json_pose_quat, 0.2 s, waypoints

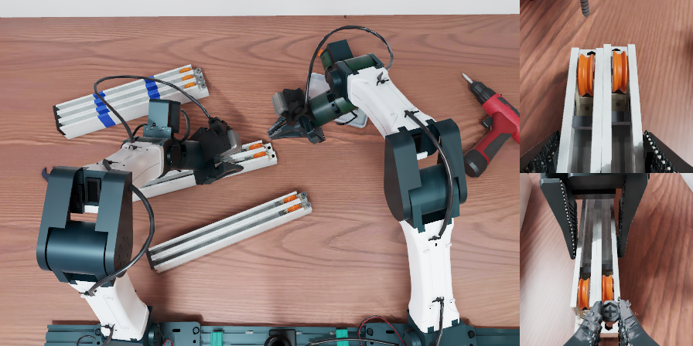R 402 13 91, -23 85 -47, 97 26 -1, 11. L 367 98 44, 20 -74 -64, -97 -26 0, 42. Camera 21 10 900, 34 4 -94, 1 -100 -4
{"right": {"position": [0.402, 0.013, 0.091], "rotation": [0.411, -0.524, -0.678, -0.311], "gripper": 0.011}, "left": {"position": [0.367, 0.098, 0.044], "rotation": [0.260, 0.719, -0.550, 0.337], "gripper": 0.042}}

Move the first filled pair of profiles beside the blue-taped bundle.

{"right": {"position": [0.401, 0.016, 0.088], "rotation": [0.419, -0.516, -0.675, -0.319], "gripper": 0.000}, "left": {"position": [0.366, 0.098, 0.045], "rotation": [0.261, 0.715, -0.554, 0.338], "gripper": 0.000}}
